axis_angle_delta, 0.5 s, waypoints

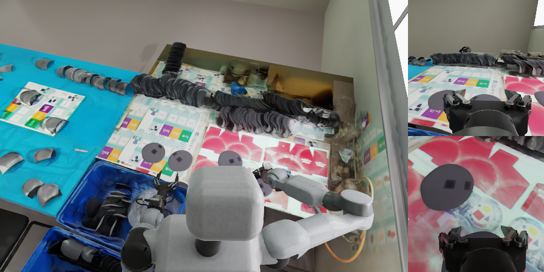R 485 -272 13, 48 21 -85, 41 -91 0, 89. L 413 207 176, 95 -14 -27, -14 -99 1, 89. Camera -125 -8 1347, 55 2 -84, 1 -100 -2

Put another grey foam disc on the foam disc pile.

right position: -3.8 -1.6 -0.9; rotation: -0.02 0.15 0.99 3.6; gripper: 8.9
